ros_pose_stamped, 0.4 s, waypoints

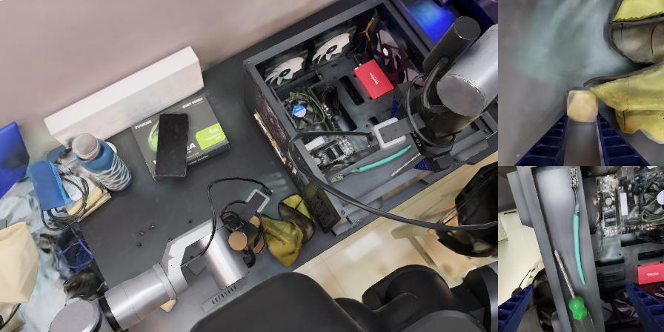R 244 -441 300, 3 10 -99, 98 -18 1, 102. L 296 -127 13, 17 -38 -91, -91 -42 0, 32. Camera 140 -31 1095, 26 -15 -95, -51 -86 0
right_pose: {position: {x: 0.2441, y: -0.4411, z: 0.3003}, orientation: {x: -0.766, y: -0.641, z: -0.043, w: 0.030}}
right_gripper: {position: 0.1023}
left_pose: {position: {x: 0.2961, y: -0.1270, z: 0.0135}, orientation: {x: 0.823, y: -0.526, z: 0.181, w: 0.117}}
left_gripper: {position: 0.0322}

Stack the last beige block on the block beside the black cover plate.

right_pose: {position: {x: 0.2439, y: -0.4410, z: 0.2999}, orientation: {x: -0.766, y: -0.641, z: -0.044, w: 0.031}}
right_gripper: {position: 0.1033}
left_pose: {position: {x: 0.2990, y: -0.1195, z: 0.0186}, orientation: {x: 0.822, y: -0.526, z: 0.180, w: 0.118}}
left_gripper: {position: 0.0000}
